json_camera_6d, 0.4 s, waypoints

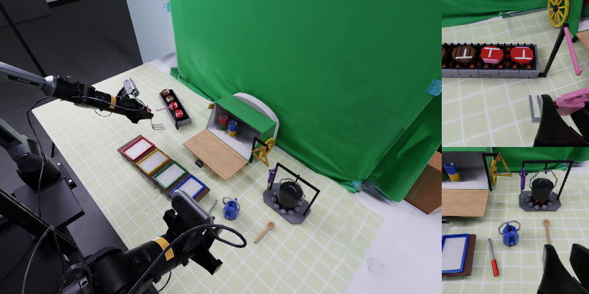R -15 167 493, 59 -6 81, 70 53 -47, 20. L -270 -126 874, 68 14 72, 47 68 -57, 22. Camera 698, 0 -66 -75
{"right": {"position": [-0.015, 0.167, 0.493], "rotation": [0.398, -0.845, -0.357, 0.703, 0.531, -0.473], "gripper": 0.020}, "left": {"position": [-0.270, -0.126, 0.874], "rotation": [0.568, -0.723, -0.394, 0.466, 0.677, -0.570], "gripper": 0.022}}

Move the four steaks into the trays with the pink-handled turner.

{"right": {"position": [-0.013, 0.169, 0.495], "rotation": [0.405, -0.846, -0.347, 0.703, 0.531, -0.473], "gripper": 0.020}, "left": {"position": [-0.341, -0.238, 0.963], "rotation": [0.374, -0.769, -0.518, 0.479, 0.639, -0.602], "gripper": 0.000}}
